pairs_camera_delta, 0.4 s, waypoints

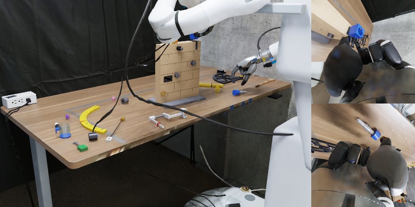R 439 -111 1657, -12 96 25, 54 27 -80, 48, tips -85 -135 225, -82 -192 226, -38 -138 130, -17 -140 127, 0 -149 119. L 207 -329 1519, -38 44 82, 80 -29 53, 18, tips -52 157 217, -54 184 219, -22 149 125, -2 151 121, 15 158 110. Camera 496, 0 -95 -32

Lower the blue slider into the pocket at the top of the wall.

R: position x=-1 y=+0 z=+0 rotation rx=+0.0 ry=+0.1 rz=+0.0 grip=+2 thumb thumb_x=+0 thumb_y=+0 thumb_z=+0 index index_x=+0 index_y=+0 index_z=+0 | L: position x=-1 y=+2 z=+1 rotation rx=-0.3 ry=+0.3 rz=+6.4 grip=-18 thumb thumb_x=+0 thumb_y=-1 thumb_z=+0 index index_x=+0 index_y=+1 index_z=+0 little little_x=+0 little_y=+0 little_z=+0
